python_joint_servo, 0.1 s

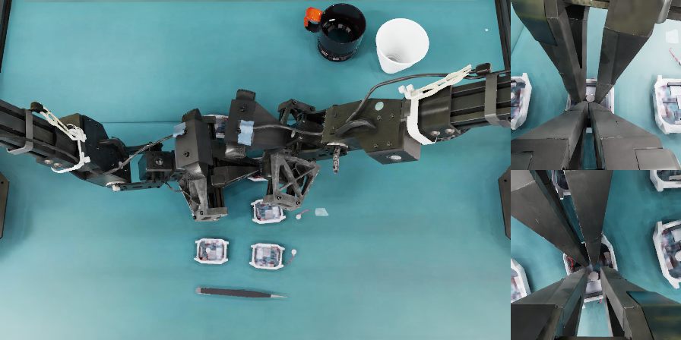R joints -9 19 26 2 20 -1, 71 -22 20, 7 42 -91, 99 -17 -1, 6. L joints 7 28 44 0 -47 1, 68 1 21, 13 -89 -43, -99 -14 -1, 0. Camera -161 -9 783, 28 1 -96, 0 -100 -1
right.servo_j([-0.162, 0.337, 0.450, 0.030, 0.350, -0.020])
right.gripper.move(0.006)
left.servo_j([0.125, 0.485, 0.772, -0.005, -0.816, 0.011])
left.gripper.move(0.000)

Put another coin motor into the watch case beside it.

right.servo_j([-0.157, 0.332, 0.448, 0.012, 0.348, -0.002])
right.gripper.move(0.018)
left.servo_j([0.128, 0.486, 0.772, -0.002, -0.807, 0.010])
